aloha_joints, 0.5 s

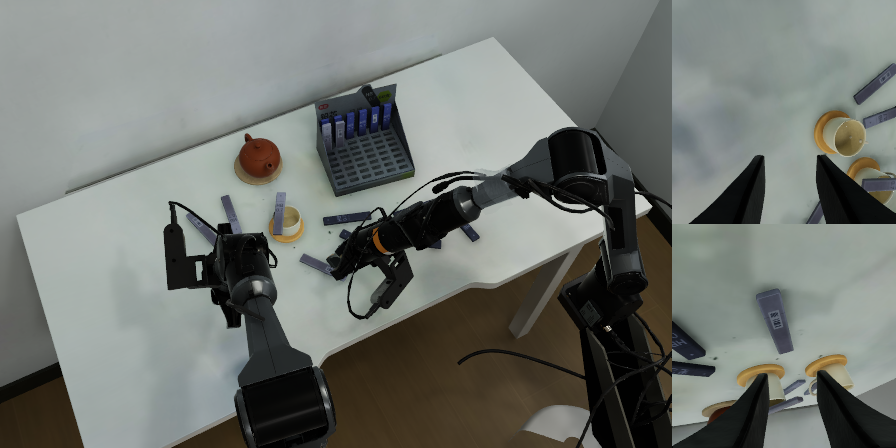R joints 68 114 -65 -58 14 -98, 280 83 76, 45 42 -79, -46 87 20, 31. L joints 0 72 -46 15 46 -95, 276 304 167, 37 12 -92, 90 -31 32, 31. Camera -250 365 1123, 48 -25 -84, -46 -89 0
[0.008, 1.255, -0.794, 0.255, 0.811, -1.651, 0.31, 1.182, 1.984, -1.131, -1.004, 0.244, -1.702, 0.32]

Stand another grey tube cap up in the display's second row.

[0.008, 1.255, -0.794, 0.255, 0.811, -1.651, 0.31, 1.231, 2.080, -1.151, -1.188, 0.330, -1.677, 0.32]
